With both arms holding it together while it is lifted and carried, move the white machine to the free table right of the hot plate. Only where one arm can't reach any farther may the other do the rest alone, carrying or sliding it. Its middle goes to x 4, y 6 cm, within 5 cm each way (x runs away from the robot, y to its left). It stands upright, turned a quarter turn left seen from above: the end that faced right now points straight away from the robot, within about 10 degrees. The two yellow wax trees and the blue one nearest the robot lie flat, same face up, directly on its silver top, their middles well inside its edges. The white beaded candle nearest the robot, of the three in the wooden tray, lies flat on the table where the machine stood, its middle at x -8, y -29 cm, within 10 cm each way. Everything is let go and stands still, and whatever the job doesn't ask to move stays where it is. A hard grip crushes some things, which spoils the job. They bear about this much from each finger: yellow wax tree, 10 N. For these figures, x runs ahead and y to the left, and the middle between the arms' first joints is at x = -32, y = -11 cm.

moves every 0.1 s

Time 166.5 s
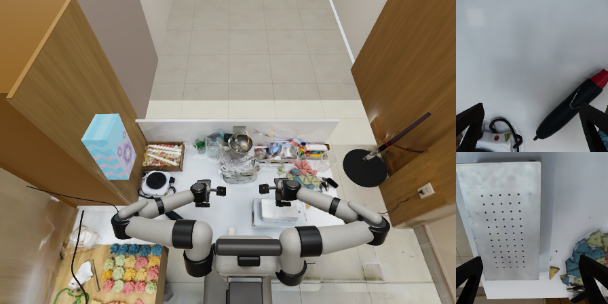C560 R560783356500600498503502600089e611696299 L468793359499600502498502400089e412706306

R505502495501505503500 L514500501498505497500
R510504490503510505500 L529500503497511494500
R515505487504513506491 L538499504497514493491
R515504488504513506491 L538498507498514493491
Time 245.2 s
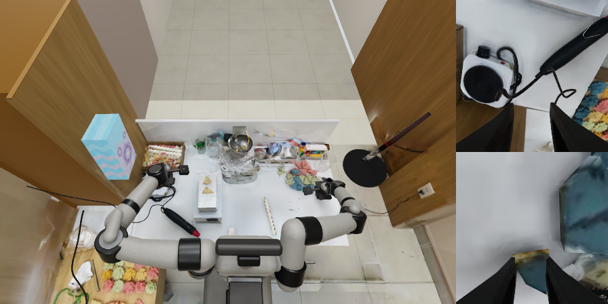C560 R625832374499600501494499600026e609720312 L428767368500600500524500403033e415683286

R504470497
R503479499
R505490499
R503499496
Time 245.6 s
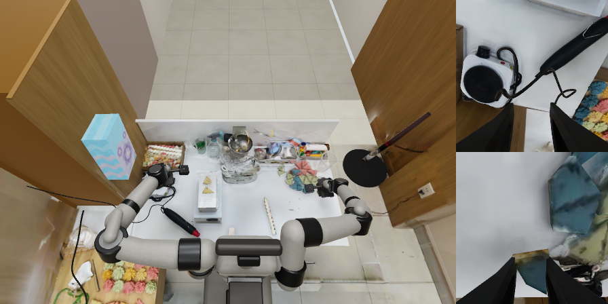C560 R625825375499600503494497600026e610715310 L428767368500600500524500403033e415683286

R502501495
R502501495
R502501495
R501500496
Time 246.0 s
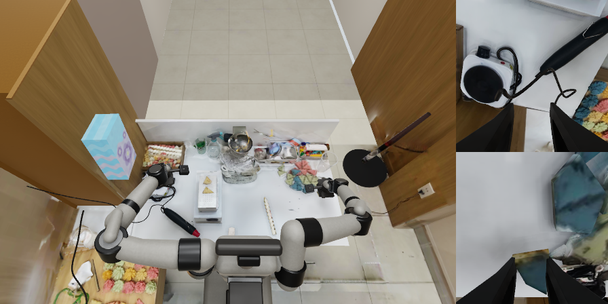C560 R626825375500600501495499600026e610715310 L428767368500600500524500403033e415683286

R501500498
hold
hold
hold
R487495499500499500500
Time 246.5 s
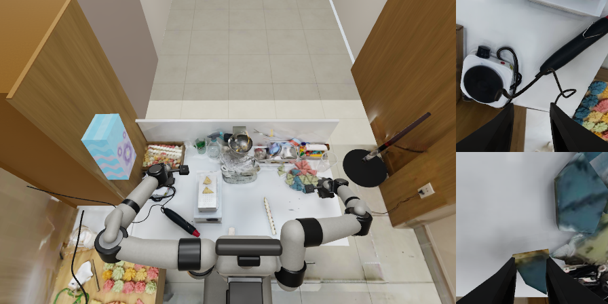C560 R626825374500600501495499600026e610715310 L428767368500600500524500403033e415683286

R472491497500498500500
R463486499501496500500
R465484502501496500500
R468484501501497500500
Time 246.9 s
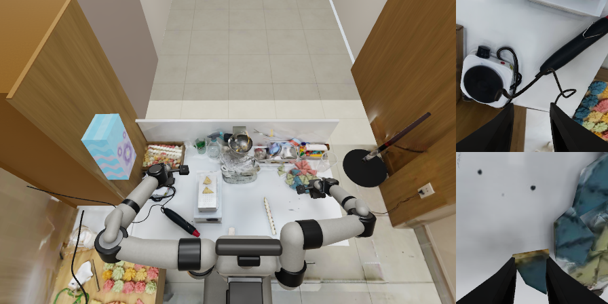C560 R612821372500600500491500600026e611709307 L428767368500600500524500403033e415683286

R468486499501497500500
R466486498501497500500
R466486499501497500500
R466486500501497500500
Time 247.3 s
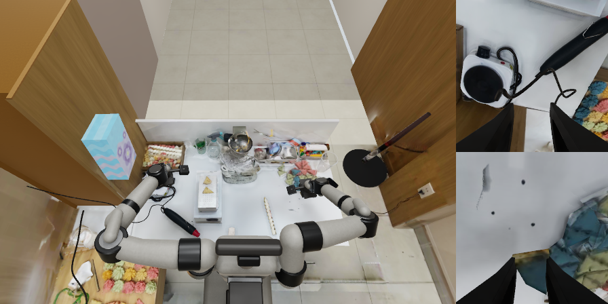C560 R598816371500600501487499599026e610705306 L428767368500600500524500403033e415683286

R466486499501497500500
R465486499500497500500
R464486499500496500500
R462487500501496500500
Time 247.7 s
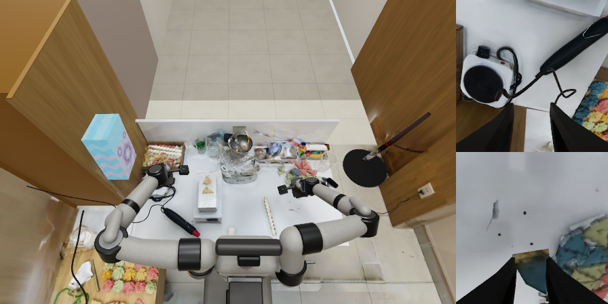C560 R587812370501600500485500599026e609703306 L428767368500600500524500403033e415683286

R461488499501496501500
R462488499500496501500
R463487499500496500500
R461487499500496500500
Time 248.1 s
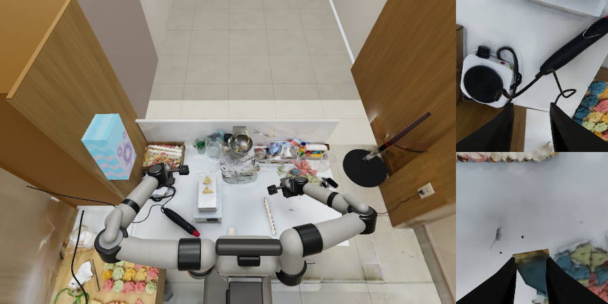C560 R574807369501600500481500598026e608701308 L428767368500600500524500403033e415683286

R460487498500496500500
R461487498501496500500
R462487498501495501500
R462488498500495501500
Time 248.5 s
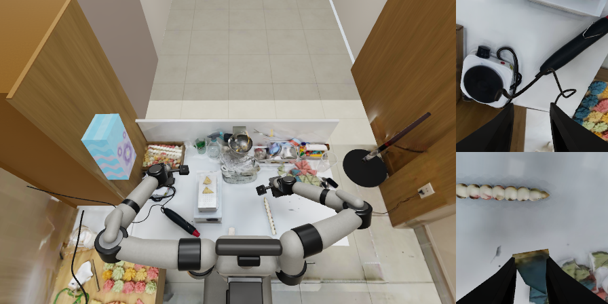C560 R559802368500600501476499597026e605701312 L428767368500600500524500403033e415683286

R463488498500496500500
R460487498501496500500
R459486498501496501500
R461487498500496501500
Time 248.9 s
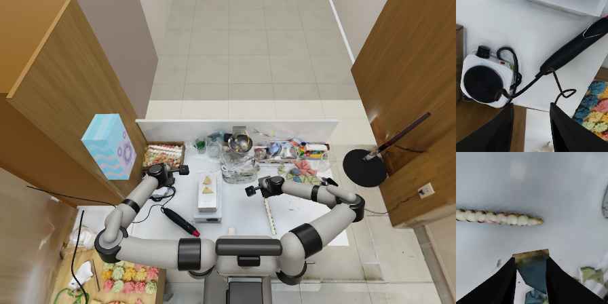C560 R544798366501600500472500596026e600702319 L428767368500600500524500403033e415683286

R461486500501496501500
R460485500501495501500
R459485498501495501500
R459486498501496501500
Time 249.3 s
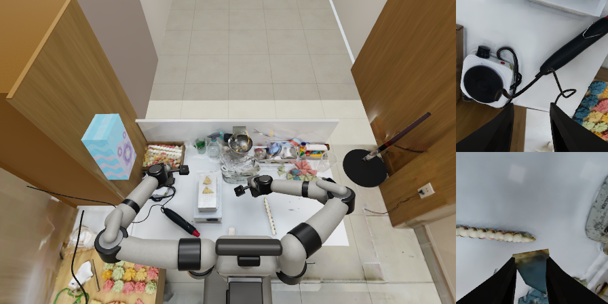C560 R530793366500600500468500595026e594702325 L428767368500600500524500403033e415683286

R459488497501496501500
R459490497501495501500
R459491496500495500500
R460492496500496500500
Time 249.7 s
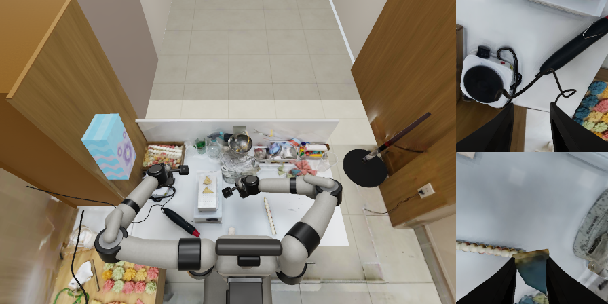C560 R517790364500600500464501593026e587704332 L428767368500600500524500403033e415683286

R460493497501496501500e474510517
R460495496501495501500e474511516
R460497495501495501500
R459498494501496501500
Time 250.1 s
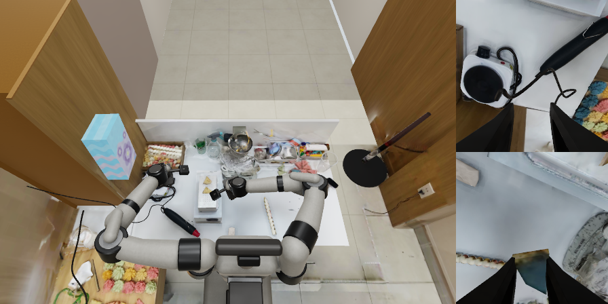C560 R501789361501600500459501591026e576708339 L428767368500600500524500403033e415683286

R458497494501496501500
R458497494501495501500
R458497494501495501500
R458497494501495501500
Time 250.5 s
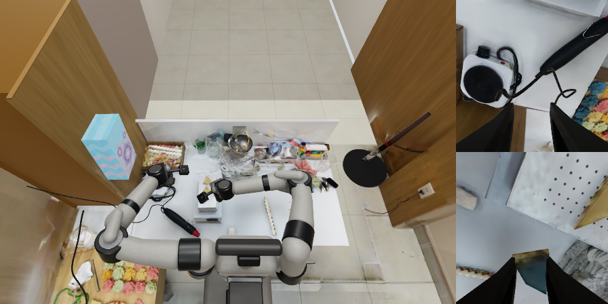C560 R487789358501600500454501589026e563710343 L428767368500600500524500403033e415683286

R458497493501496501500
R460497494501496501500
R465498495500496501500
R475498496500497501500
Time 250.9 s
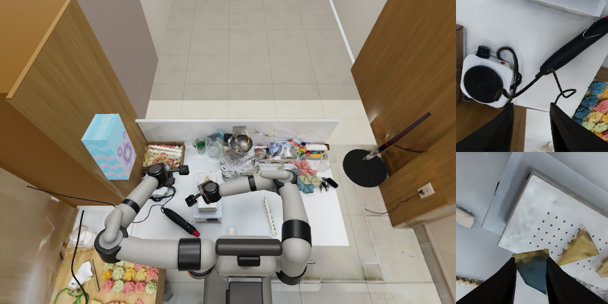C560 R475788356501600500450501587026e552711345 L428767368500600500524500403033e415683286

R481504498
R484508499501498502500
R487509499
R492509499
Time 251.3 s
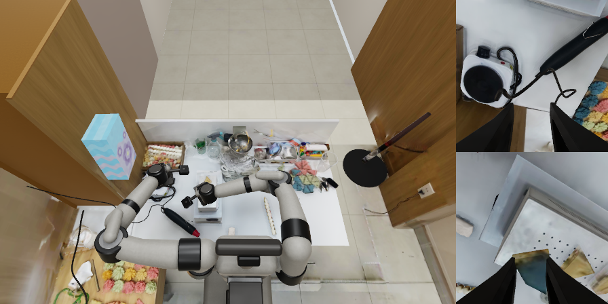C560 R470791355501600499449502586026e548714345 L428767368500600500524500403033e415683286

R494508502
R495508503
R495506502
R494505502
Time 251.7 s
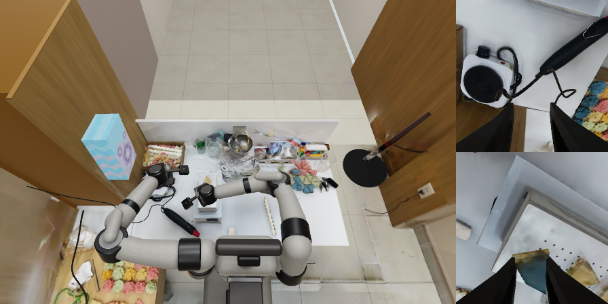C560 R470794355501600498450502586026e547716345 L428767368500600500524500403033e415683286

R494505503
R495505503
R495505502
R495503502
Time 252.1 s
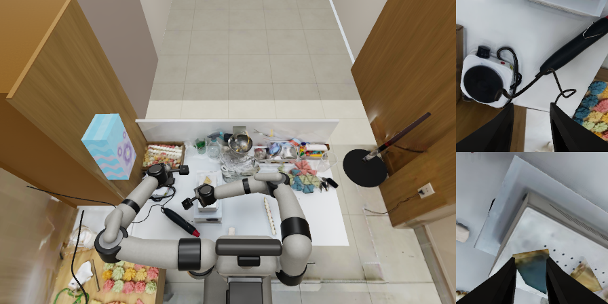C560 R470796355501600498450502586026e547717345 L428767368500600500524500403033e415683286

R495501502
R495500503
R495499503
R497500501
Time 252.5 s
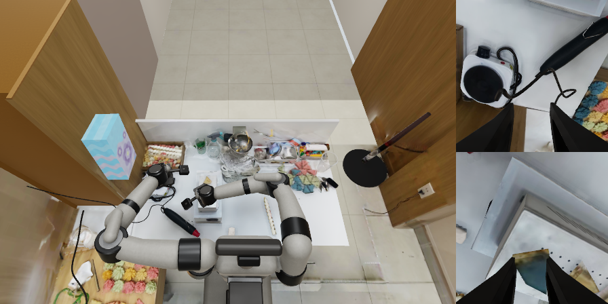C560 R469796355500600500449500586026e546718345 L428767368500600500524500403033e415683286

hold
hold
hold
hold
hold
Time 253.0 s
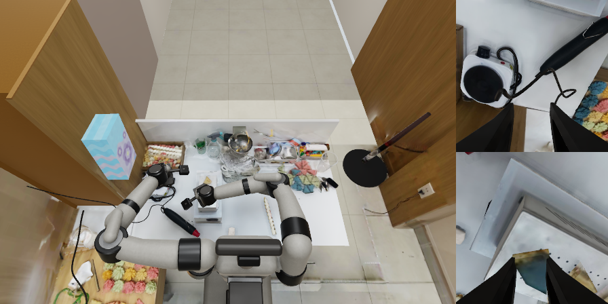C560 R469796355499600500449500586026e546718345 L428767368500600500524500403033e415683286

R500500500500500500514
R500500500500500500509
R500500500500500500506
hold
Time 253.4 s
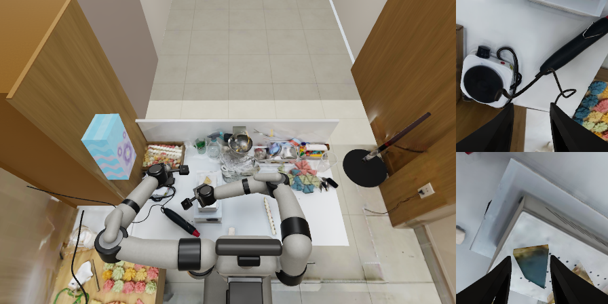C560 R469796355499600500448500586036e546718345 L428767368500600500524500403033e415683286

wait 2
R500494500
R500488500
R504477500
R507469501
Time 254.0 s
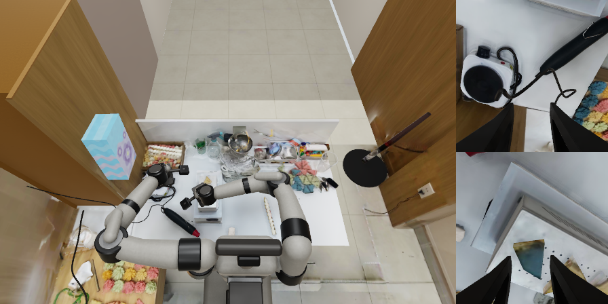C560 R468791355498600502447498585035e548715345 L428767368500600500524500403033e415683286

R520476502
R529485504
R536492504498502498500
R537493505
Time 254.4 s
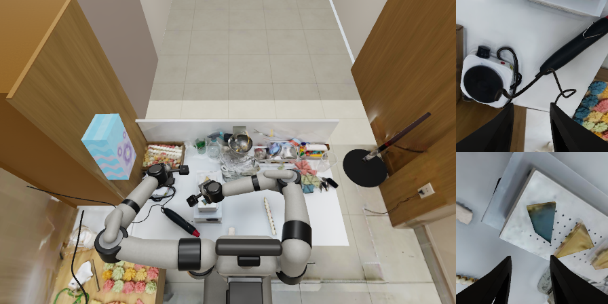C560 R478785357499600502447498585035e557709344 L428767368500600500524500403033e415683286

R536493503
R537493503
R537494503
R537494504
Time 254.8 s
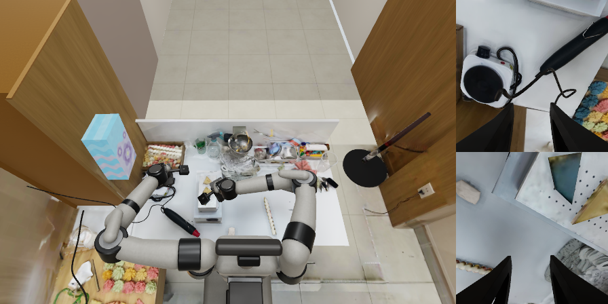C560 R489783358499600501447498585035e568706341 L428767368500600500524500403033e415683286

R536494504
R537494503
R534495503
R529495503
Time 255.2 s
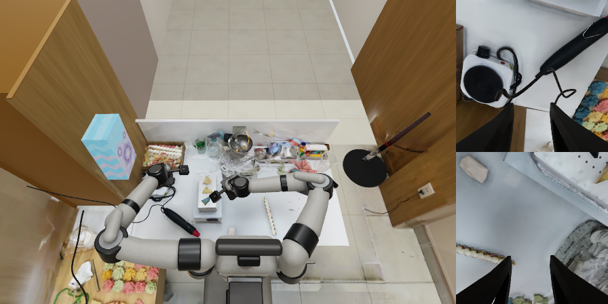C560 R503782359499600501448499585035e580701336 L428767368500600500524500403033e415683286

R524496501
R515497499
R512497500
R511497500
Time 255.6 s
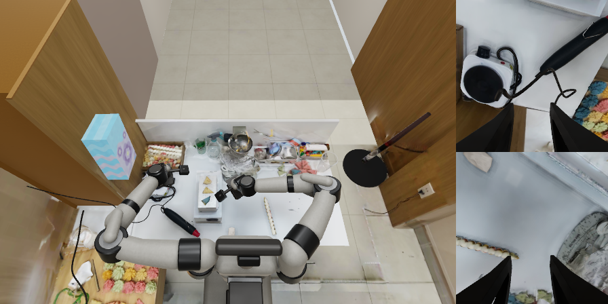C560 R508781360499600500448499585035e585699332 L428767368500600500524500403033e415683286

R513497500
R512497500
R509497500
R507497500
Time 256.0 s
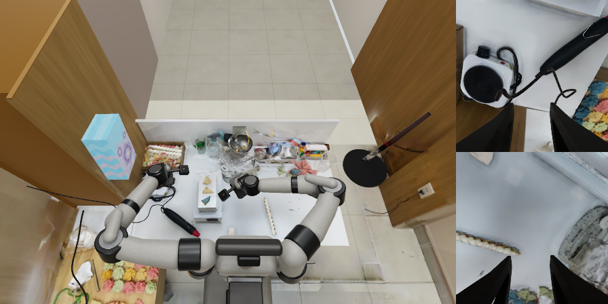C560 R512781360499600501448499585035e587698330 L428767368500600500524500403033e415683286

R507498498
R507498498
R508498499
R506498499
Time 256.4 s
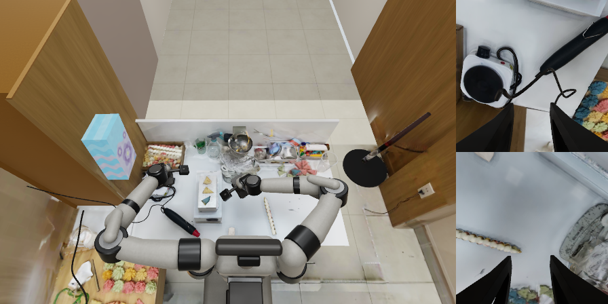C560 R514780361499600501448499585035e588697329 L428767368500600500524500403033e415683286

R504498498
R502498498
R502498498
R502498498
R502498498
R502499498
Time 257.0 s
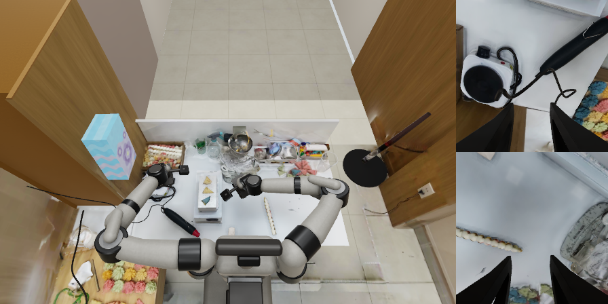C560 R514780360499600501448499585035e589697328 L428767368500600500524500403033e415683286

hold
hold
hold
hold
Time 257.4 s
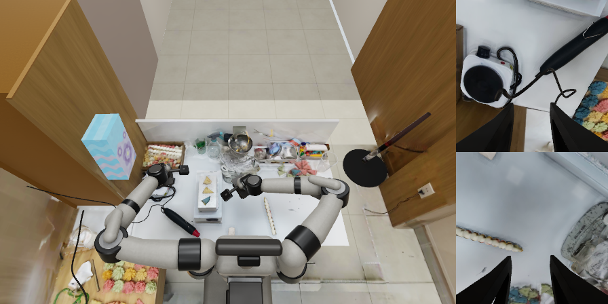C560 R514780360499600500448499585035e589697328 L428767368500600500524500403033e415683286

hold
hold
hold
hold
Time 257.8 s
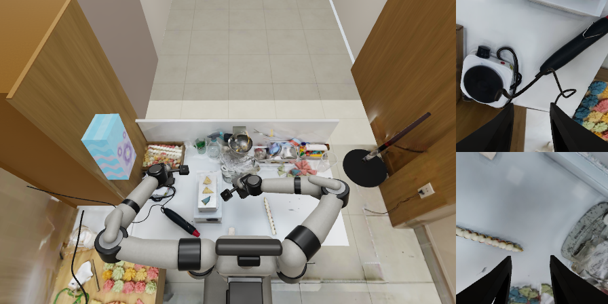C560 R514780360499600500448499585035e589697328 L428767368500600500524500403033e415683286

hold
hold
hold
hold
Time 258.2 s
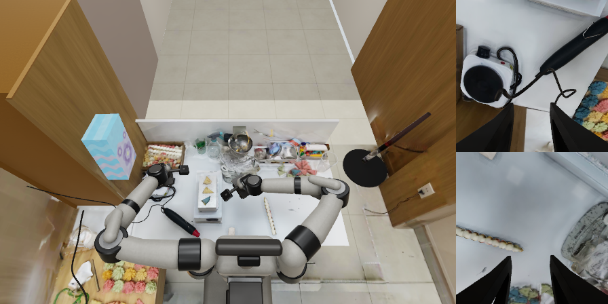C560 R514780360499600500448499585035e589697328 L428767368500600500524500403033e415683286

done
